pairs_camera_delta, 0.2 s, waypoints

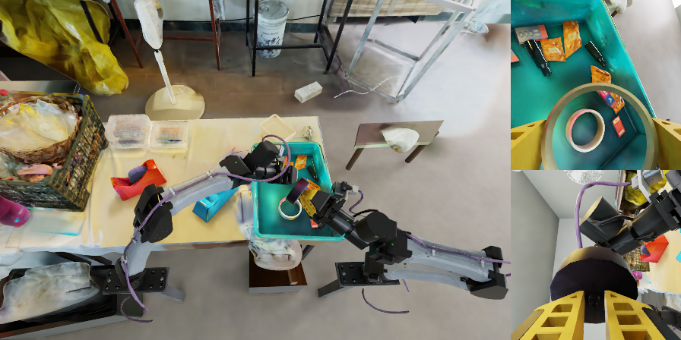R 134 68 714, -78 -59 22, -11 47 87, 13. L 94 15 937, 62 8 78, 78 4 -63, 85. Camera 987, 2 -50 -87

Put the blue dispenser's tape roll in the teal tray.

R: position x=+2 y=+13 z=+27 rotation rx=-2.0 ry=+6.3 rz=-1.5 grip=-13 | L: position x=+20 y=+20 z=+63 rotation rx=+17.0 ry=-16.4 rz=+13.4 grip=-10
